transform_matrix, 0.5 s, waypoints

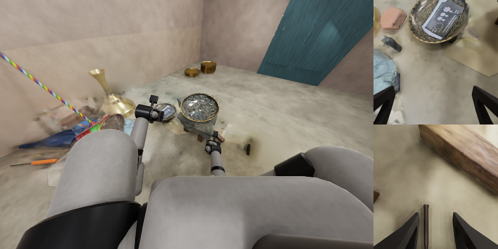R 549 -145 13, 69 -16 -71, -22 -98 1, 38. L 582 278 291, 72 13 -68, -5 -97 -23, 89. Base. Camera 64 60 740, 69 0 -72, 0 -100 0
right matrix: 0.692 -0.221 0.687 0.549 -0.153 -0.975 -0.160 -0.145 0.705 0.006 -0.709 0.013; gripper: 0.038
left matrix: 0.694 -0.046 0.718 0.582 -0.197 -0.972 0.128 0.278 0.692 -0.230 -0.684 0.291; gripper: 0.089
base: 0.000 0.000 0.000

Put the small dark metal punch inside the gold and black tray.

right matrix: 0.687 -0.221 0.692 0.550 -0.153 -0.975 -0.160 -0.146 0.710 0.003 -0.704 0.014; gripper: 0.000
base: 0.000 0.000 0.001
